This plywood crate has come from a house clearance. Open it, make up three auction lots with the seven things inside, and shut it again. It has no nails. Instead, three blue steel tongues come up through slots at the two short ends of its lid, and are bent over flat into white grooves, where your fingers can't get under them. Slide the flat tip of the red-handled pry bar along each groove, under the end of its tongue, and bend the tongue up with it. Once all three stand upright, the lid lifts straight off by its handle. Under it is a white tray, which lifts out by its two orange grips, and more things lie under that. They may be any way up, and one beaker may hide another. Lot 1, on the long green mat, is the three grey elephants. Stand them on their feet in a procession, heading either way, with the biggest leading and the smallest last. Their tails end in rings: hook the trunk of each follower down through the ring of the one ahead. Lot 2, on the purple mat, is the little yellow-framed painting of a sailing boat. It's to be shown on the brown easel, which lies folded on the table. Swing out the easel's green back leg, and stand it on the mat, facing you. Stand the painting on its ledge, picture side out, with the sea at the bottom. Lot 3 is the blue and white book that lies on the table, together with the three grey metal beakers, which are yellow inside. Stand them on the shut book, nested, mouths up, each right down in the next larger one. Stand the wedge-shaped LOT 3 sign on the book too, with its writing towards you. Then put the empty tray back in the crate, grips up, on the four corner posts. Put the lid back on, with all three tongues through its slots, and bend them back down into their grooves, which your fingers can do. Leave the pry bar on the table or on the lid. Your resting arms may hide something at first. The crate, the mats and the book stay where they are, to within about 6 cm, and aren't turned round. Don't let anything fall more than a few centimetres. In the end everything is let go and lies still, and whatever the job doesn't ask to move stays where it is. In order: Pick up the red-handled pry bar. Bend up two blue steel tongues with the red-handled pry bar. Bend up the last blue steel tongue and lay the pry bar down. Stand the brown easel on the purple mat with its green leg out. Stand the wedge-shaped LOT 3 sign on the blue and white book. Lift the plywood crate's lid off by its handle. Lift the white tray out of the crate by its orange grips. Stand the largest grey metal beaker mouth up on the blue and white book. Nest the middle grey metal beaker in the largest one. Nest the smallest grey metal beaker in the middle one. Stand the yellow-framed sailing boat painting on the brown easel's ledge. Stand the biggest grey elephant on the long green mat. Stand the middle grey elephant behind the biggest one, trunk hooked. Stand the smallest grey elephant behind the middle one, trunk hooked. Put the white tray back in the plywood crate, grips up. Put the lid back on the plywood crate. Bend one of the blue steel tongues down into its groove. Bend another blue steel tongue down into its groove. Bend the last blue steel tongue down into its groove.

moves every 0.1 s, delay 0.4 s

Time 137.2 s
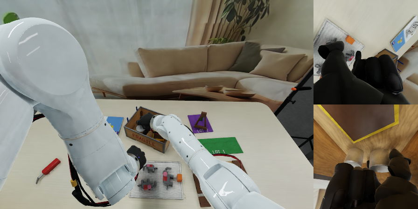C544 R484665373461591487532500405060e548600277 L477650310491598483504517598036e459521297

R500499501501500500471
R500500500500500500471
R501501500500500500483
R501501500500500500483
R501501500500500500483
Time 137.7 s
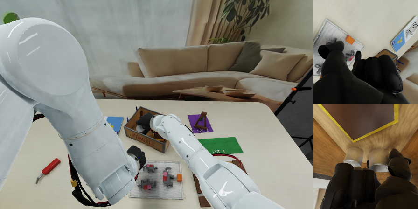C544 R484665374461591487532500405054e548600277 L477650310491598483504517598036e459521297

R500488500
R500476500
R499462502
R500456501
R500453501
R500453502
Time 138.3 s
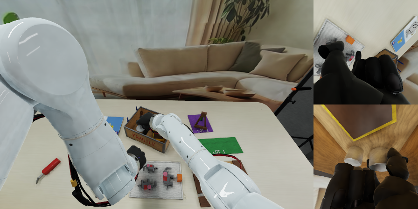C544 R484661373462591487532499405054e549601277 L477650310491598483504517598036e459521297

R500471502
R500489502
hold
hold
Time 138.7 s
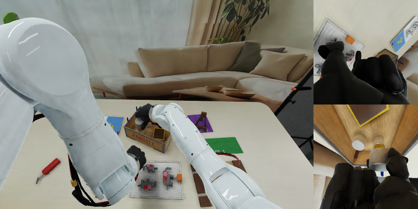C544 R484644373462591486532499405054e551602275 L477650310491598483504517598036e459521297

R500497492507497499490 L492492502496493499534
R499496484514494499490 L484484505491486497534
R498497478516492499490 L481479509490484497515
R498497478516492498490 L480479509491484497500
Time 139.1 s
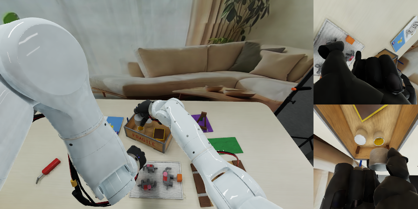C544 R484641373461591487532500405054e552602275 L477650310491598483504517598036e458520297

R498496478516492498490 L481479509491484497500
R497496477516491498490 L480480509490484497500
R497497478516492498490 L481480511491484497500
R497497478516492499490 L481480511491484498500
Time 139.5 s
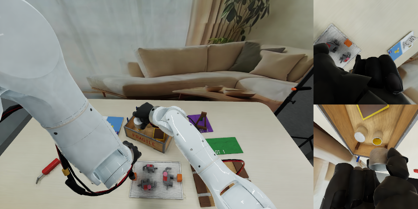C544 R484639368464593502540517410054e558607268 L470644311498595469486530594069e452512294

R497497477516491499490 L484482511491484497500
R499498478516492498490 L486484512491484497500
R498498478516492498490 L488486511490484497500
R497499477516492498490 L490488511490484497500
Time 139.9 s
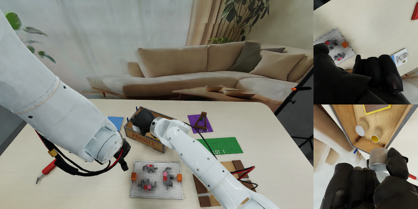C544 R482637358465591522552539424054e568610259 L462636314512588454465547581069e442504289

R498499477516492498490 L492490511491484497500
R498500477515492498490 L494492510491484497500
R498500478515492498490 L496495509490484497500
R498500478516492498490 L498496509490484497500
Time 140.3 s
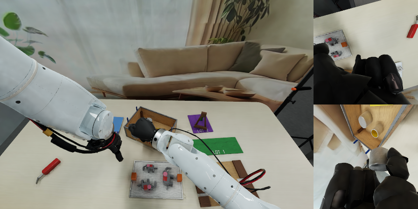C544 R482635350464584540561554441054e576611254 L457630316528579445450561562069e436502287

R498500478516492498490 L500499509490484498500
R498501478515491498490 L502501509490484498500
R498501479516491498490 L504502509490484497500
R499502480516492498490 L506503509491484497500
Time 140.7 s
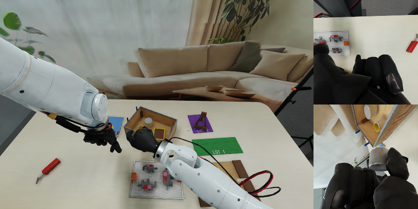C544 R481635342462574555568563463054e582610250 L456627319545568442441571538069e432504289

R498503479515492498490 L507504509491484497500
R498503479515492498490 L507504508490485497500
R499503480515493498490 L507504508490485497500
R500503482513494498490 L507504507491486498500
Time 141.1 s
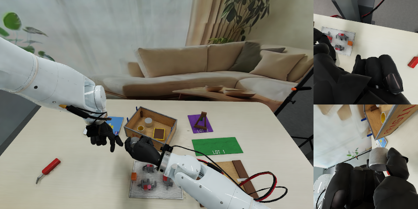C544 R480634333456560567573567488053e585608248 L457628321560558445437577512069e431510292

R500503487509495499490 L504504505494490499500
R499502491507496499490 L505504502497495499500
R499501492506497499490 L507504500498497499500
R500500493505497500490 L508504499498497499500
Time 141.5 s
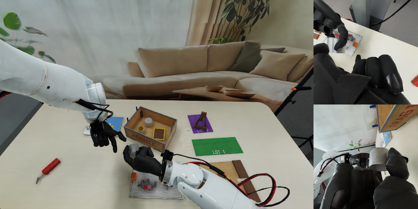C544 R479634326450546574575565510053e587608247 L460629324574548452440579487069e430516295

R500500494504497500490 L507503499498497499500
R500501495505498499490 L506503499498497500500
R500500495505498499490 L506503499498497500500
R500501495504498499490 L506503499
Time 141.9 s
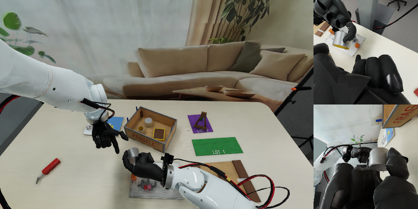C544 R479635322447540575575564519053e588608247 L463631324577545455442579480069e430520297

R500500497 L503502500
hold
hold
hold
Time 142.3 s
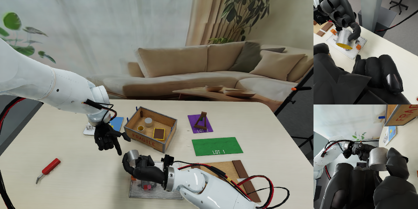C544 R479635320445536576575562525053e588607247 L465632323579544457443579476069e431521297

L507505497500500501500
L511509493499500503500
L513509489498501503500
L508506492
L506504494
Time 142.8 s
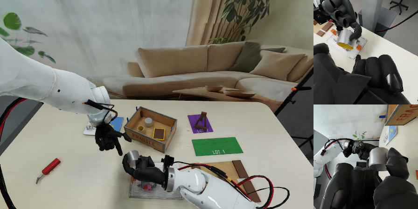C544 R479635320445535576575561526053e588607247 L466633323579544457443579477069e431522298

L506504495
L507504494
L504502496
L503502496
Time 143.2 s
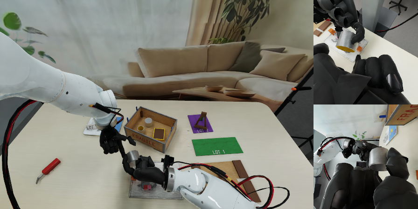C544 R479635320445535576575561526053e588607247 L470636320577546456441577476069e434523299

L505503496
L506504495
L505503495
L503502497
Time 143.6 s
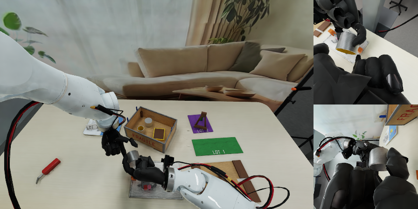C544 R479635320445535576575561526053e588607247 L472637319577546456441577476069e434523299

L501501498
hold
hold
L500500499500500501462
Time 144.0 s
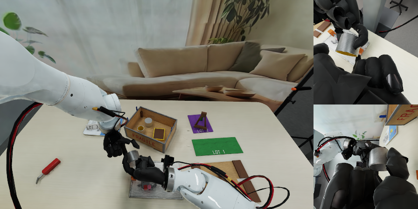C544 R479635320445535576575561526053e588607247 L474638318577546456441577476069e435524299

L500500499500500501462
L500500499500500500486
L501500499500500500486
L501500499500500500486
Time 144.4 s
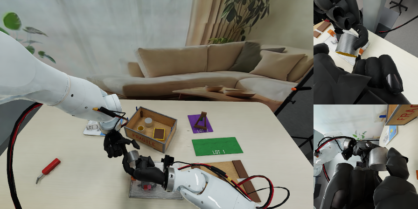C544 R479635320445535576575561526053e588607247 L473638318577546456440576476051e435524299

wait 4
R500500501500500500519
R500500501500500500519
R500500501500500500511
L498500502
L498500502
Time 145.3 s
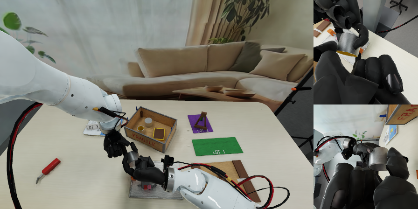C544 R479635320445535576575561526054e588607247 L473638318577547456440576476051e435524299

L499500502
L499500502
R507495488
R515490478 L499500500
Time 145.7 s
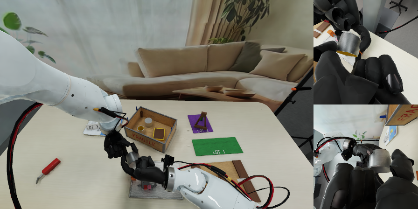C544 R479635320445535576575561526066e589607246 L474638317577546456440576476051e435524299

R517484477 L493501508505501502490
R513477482 L488503516511501504490
R507484490 L484504522516501505490
R503495496 L483504522517501505490
L482504523518500505490
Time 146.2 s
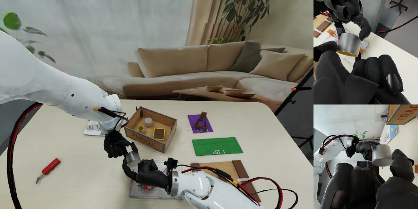C544 R483631314445536575575561526066e594605244 L473638319576549457439576478051e435523299

L482505523518500505490
L482505522517501506490
L482505522517501506490
L483505523518501506490
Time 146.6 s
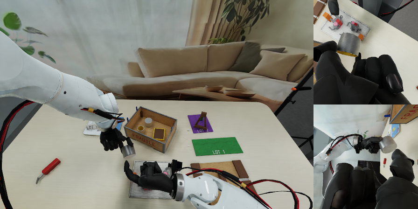C544 R485627311445535575575561526066e598602241 L465640330571564471433574499051e433519297

L482506522518501506490
L482506522518501505490
L482507521517501505490
L482507521517500506490
